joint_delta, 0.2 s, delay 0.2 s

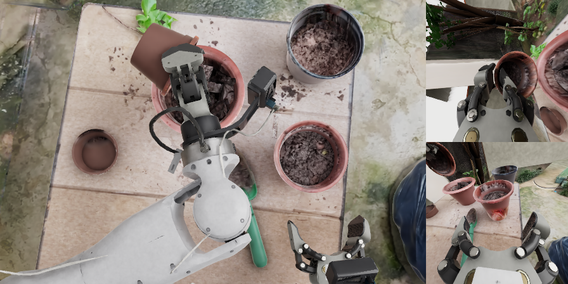R joints -126 -72 76 -110 -77 4 -22, 302 -165 114, 97 22 -11, 20 -97 -14, 120. L joints 62 -83 -37 -93 151 -6 -78, 510 109 245, 92 37 -14, -10 -13 -99, 9. Camera 294 41 891, 14 0 -99, 14 -99 1

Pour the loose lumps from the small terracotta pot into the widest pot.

R500500500500500500500501 L555454351423421468543491
